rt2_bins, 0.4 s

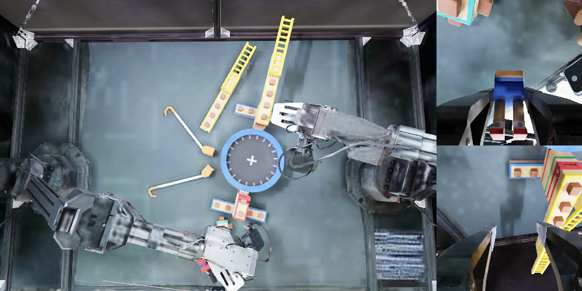R 151 -196 171, 27 -7 -96, 21 98 -1, 44. L -216 38 66, -22 42 -88, -88 -48 -1, 30. Camera 0 -7 853, 11 1 -99, 0 -100 -1

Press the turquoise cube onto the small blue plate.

0 128 128 128 128 128 128 69 138 144 168 128 128 128 255
